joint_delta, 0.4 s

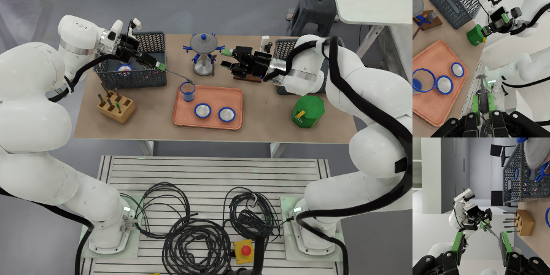R joints 7 -9 14 -142 119 115 -46, 483 -37 272, 31 95 0, 0 0 -100, 50. L joints -21 -6 23 -127 -62 94 61, 450 186 255, -18 -91 -38, -51 -25 83, 12. Camera -226 25 1047, 45 0 -89, 1 -100 1

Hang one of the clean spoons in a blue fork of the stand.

R499500501500500500500500 L472435468353237629409488
